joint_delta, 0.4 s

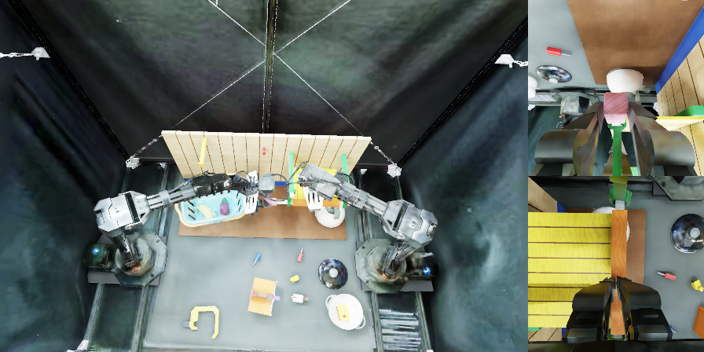R joints -30 6 -5 -8 104 149, 190 -186 223, 0 -30 -95, -100 -1 1, 0. L joints 28 9 5 -31 40 45, 187 -21 196, -1 -69 -73, 100 0 -1, 22. Camera -216 12 1228, 44 -1 -90, 2 -100 2

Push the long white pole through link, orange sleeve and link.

R292346516629388378500 L500500500500500500478
